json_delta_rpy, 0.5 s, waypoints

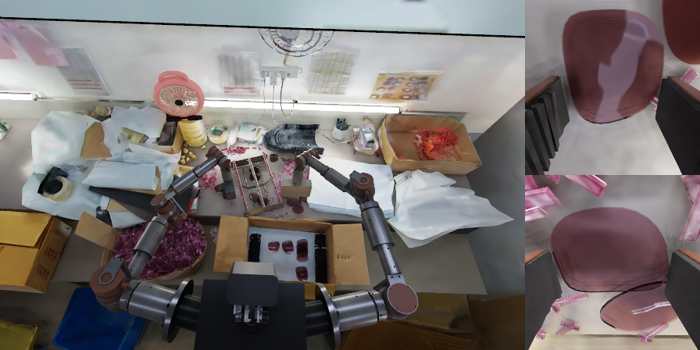R 518 -176 165, -21 -1 -98, 4 -100 0, 58. L 552 155 165, 1 0 -100, 96 29 1, 49. Camera -94 -12 1430, 52 0 -86, 4 -100 2

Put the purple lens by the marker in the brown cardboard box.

{"right": {"position": {"x": 4.9, "y": 0.3, "z": 23.7}, "rotation": {"roll": 0.0, "pitch": -0.1, "yaw": -0.1}, "grip": 0.76}, "left": {"position": {"x": -2.5, "y": 1.2, "z": 20.5}, "rotation": {"roll": 0.2, "pitch": 0.6, "yaw": 0.0}, "grip": 0.64}}
